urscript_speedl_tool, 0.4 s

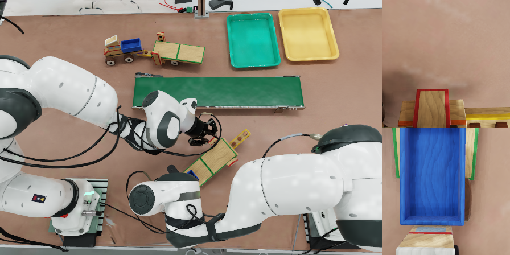R -116 912 30, 8 99 7, 62 0 -78, 32. L 53 911 246, 59 79 -16, 71 -41 58, 31. Camera 1024, -4 95 31, 100 4 0

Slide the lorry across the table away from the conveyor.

speedl(in_tool([-0.040, 0.011, 0.003, -0.01, -0.29, -0.04]), a=5) # right
rq_move(255) # right
speedl(in_tool([0.001, 0.007, 0.000, -0.01, 0.01, -0.01]), a=5) # left
rq_move(255) # left
